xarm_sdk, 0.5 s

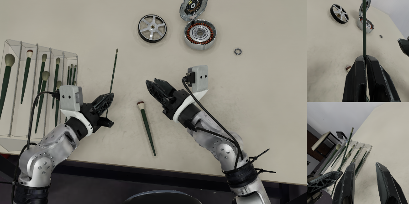R 384 -7 161, 78 62 -6, 45 -63 -63, 27. L 369 97 140, 76 -59 -27, -41 -75 52, 3. Camera 0 4 849, 44 -1 -90, -7 -100 -2
right.set_servo_cartesian([384.4, -7.2, 161.3, -95.6, -50.4, -47.0])
right.set_gripper_position(281)
left.set_servo_cartesian([369.3, 97.4, 139.8, 117.6, -54.4, 28.9])
left.set_gripper_position(33)

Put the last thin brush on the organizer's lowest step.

right.set_servo_cartesian([376.9, 1.4, 121.1, -127.6, -56.6, -24.6])
right.set_gripper_position(290)
left.set_servo_cartesian([375.7, 140.6, 111.7, 154.7, -55.4, 7.8])
left.set_gripper_position(0)
